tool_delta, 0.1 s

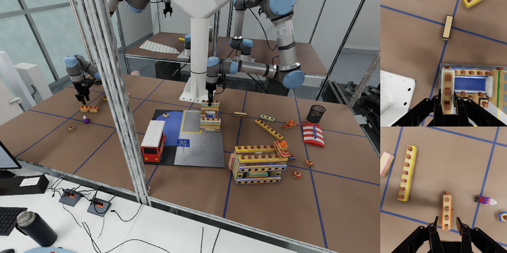R -768 757 1242, 0 100 0, -7 0 -100, 53. L 140 747 1201, 0 100 -1, -6 -1 -100, 32. Camera 842, 0 62 78, 100 0 0

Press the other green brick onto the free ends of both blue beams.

R500500500500500500501 L500500502502501500468
